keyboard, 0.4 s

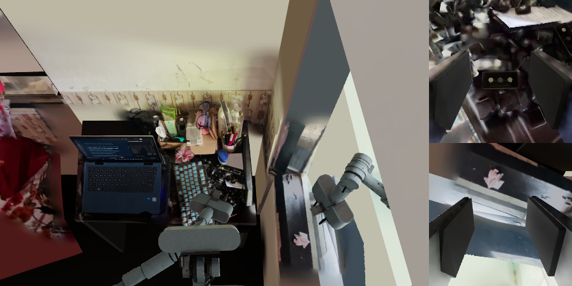R 362 1152 341, 0 100 0, -36 0 93, 46. L 18 1362 486, 25 74 62, 93 0 -37, 50. Camera 1397, 0 88 48, 100 0 0

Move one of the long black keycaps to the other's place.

R> x1 L> f2 x1
